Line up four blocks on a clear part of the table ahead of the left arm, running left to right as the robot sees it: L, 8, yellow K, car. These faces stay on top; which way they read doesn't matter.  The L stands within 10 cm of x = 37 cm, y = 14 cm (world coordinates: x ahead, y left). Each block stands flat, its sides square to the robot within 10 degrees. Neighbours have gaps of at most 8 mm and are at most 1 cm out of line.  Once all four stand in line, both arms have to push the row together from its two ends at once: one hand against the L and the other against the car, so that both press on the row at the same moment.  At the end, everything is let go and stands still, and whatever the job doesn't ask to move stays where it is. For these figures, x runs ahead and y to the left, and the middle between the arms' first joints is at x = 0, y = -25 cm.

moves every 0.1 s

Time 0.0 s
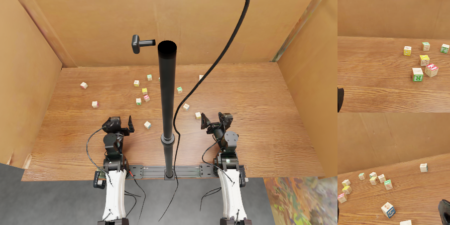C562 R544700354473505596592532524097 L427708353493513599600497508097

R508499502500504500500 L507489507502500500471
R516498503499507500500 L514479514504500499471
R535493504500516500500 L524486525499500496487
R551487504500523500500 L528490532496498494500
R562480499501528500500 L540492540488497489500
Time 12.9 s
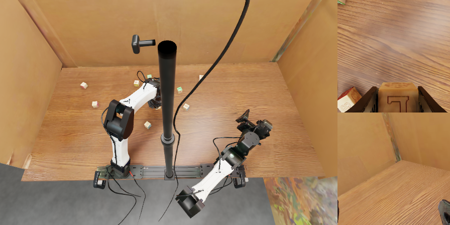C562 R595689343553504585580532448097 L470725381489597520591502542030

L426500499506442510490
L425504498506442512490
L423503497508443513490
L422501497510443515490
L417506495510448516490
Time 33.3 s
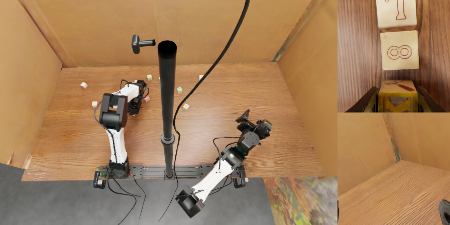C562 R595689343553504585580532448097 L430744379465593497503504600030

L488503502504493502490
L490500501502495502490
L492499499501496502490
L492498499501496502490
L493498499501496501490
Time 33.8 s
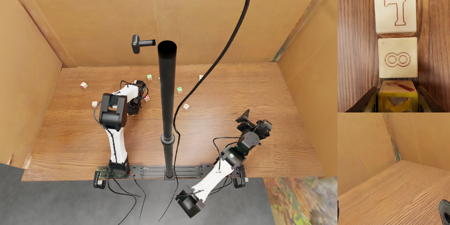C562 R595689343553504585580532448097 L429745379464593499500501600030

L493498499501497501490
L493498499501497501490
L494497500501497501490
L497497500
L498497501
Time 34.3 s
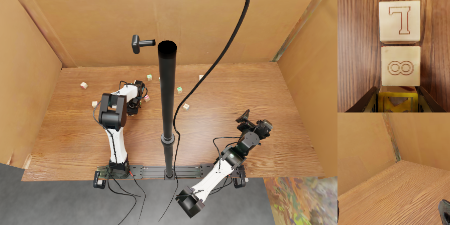C562 R595689343553504585580532448097 L428745379463593498497501600030

L500497501
L500498501
L500498501
L500498501
L500498501
L500498501
L500498501
L500498501
L500498501
L500498502
L500499503501500500490
L500499504502500500540
L500499503501500500540
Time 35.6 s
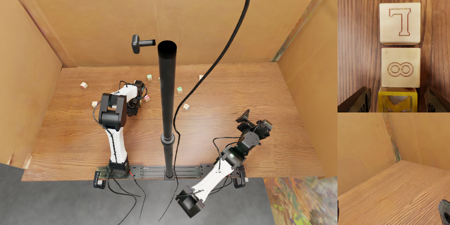C562 R595689343553504585580532448097 L427745379463593498497501600057

L500499502501500501526
L500499502501500500505
L500499502
L501499502
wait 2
L501475509504500500500
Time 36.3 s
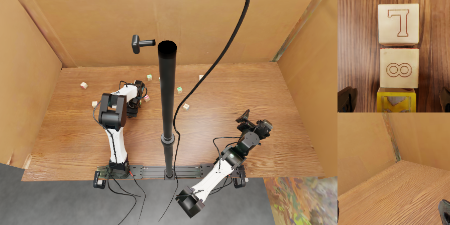C562 R595689343553504585580532448097 L427745379462593498497501600072

L502451516508500499500
L523433519508509497500
L543429517506517496500
L562449513501532495500
L573470511498543493500
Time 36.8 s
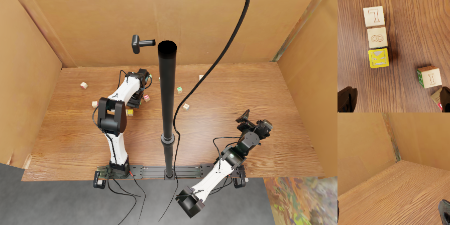C562 R595689343553504585580532448097 L439722385466593512515493599072

L571484506494550494500
L566488504494554495500
L565491505494556496490
L565494506495557497490
L566493507497558498495
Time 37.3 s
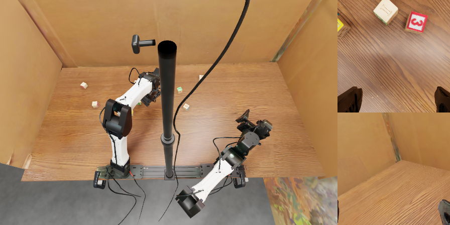C562 R595689343553504585580532448097 L463718387481595524571496570063

L567493506498559499500
L567494505499559500500
L567497505500559501500
L566501504500560503500
L566503503501560504500
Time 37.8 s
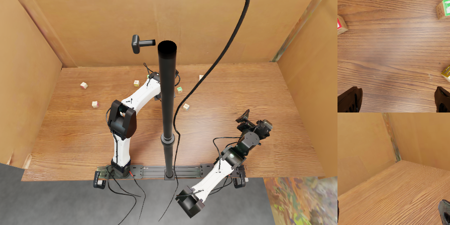C562 R595689343553504585580532448097 L487713390502594534600495508063

L571505503503559503500
L575508504505558503500
L573525502504549502500
L568542501503539502500
L544556492498526504500
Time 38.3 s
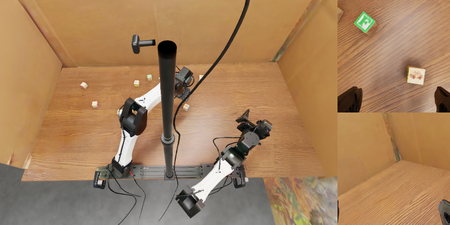C562 R595689343553504585580532448097 L511719394520591538588500453063

L523561484494516505500
L510548484493509504500
L506540485493506504500
L507530488495506502500
L507524488495505502500
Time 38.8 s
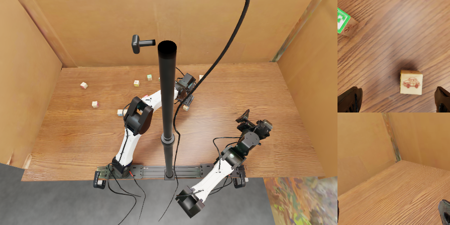C562 R595689343553504585580532448097 L514728393520591535585502448063

L507522487495505502500
L507520488495505502500
L507520488495505502500
L506520488495505502500
L505518489495504501500
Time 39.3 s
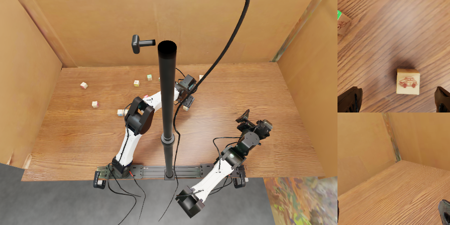C562 R595689343553504585580532448097 L515731391519592533584502445063

L503513492496503501500
L502506497
hold
hold
L500498501
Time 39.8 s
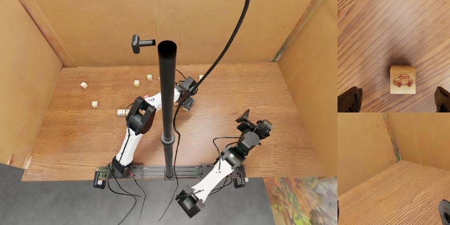C562 R595689343553504585580532448097 L516734389519593530583501444063

L500498501
L500498501
L500498501
L501498501
L501498501
L501498501
L501498501
L504504503
L507510505
L508518505502500499500
L508521506502499498500
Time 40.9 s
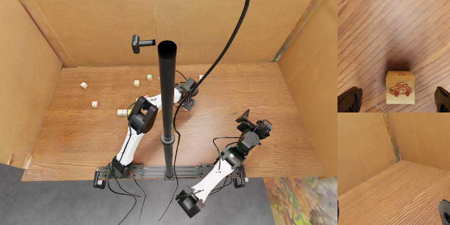C562 R595689343553504585580532448097 L518738391520593530582501443063

L503520502
L497524498
L495523496
L495519496
L495513496
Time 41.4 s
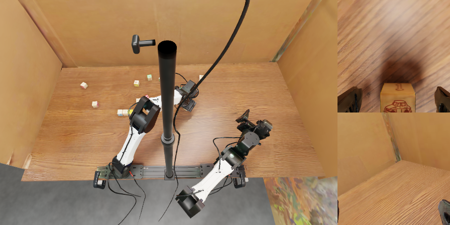C562 R595689343553504585580532448097 L519743391521593531582501443063

L496510497
L496509497
L496508497
L496509497
L496509497
L496507497
